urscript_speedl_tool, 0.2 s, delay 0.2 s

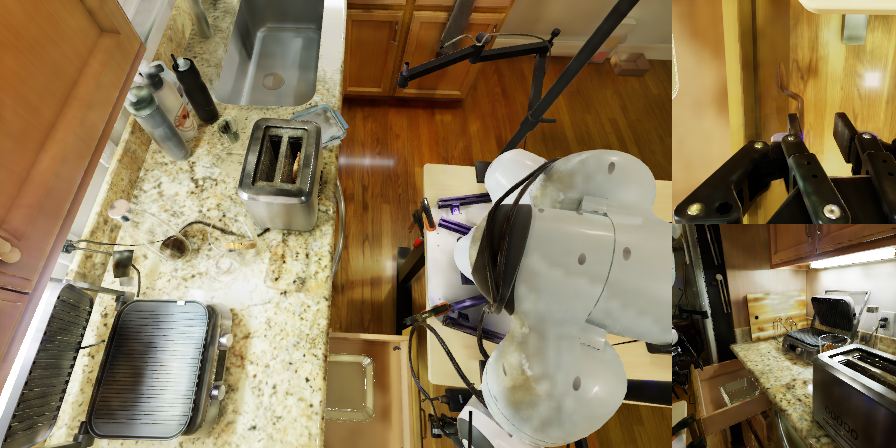R 259 931 -128, -26 96 14, 96 26 -4, 30. Camera 859, 0 91 40, 100 0 0

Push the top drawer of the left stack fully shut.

speedl(in_tool([-0.006, -0.126, 0.058, 0.31, -0.07, 0.04]), a=5)
rq_move(167)
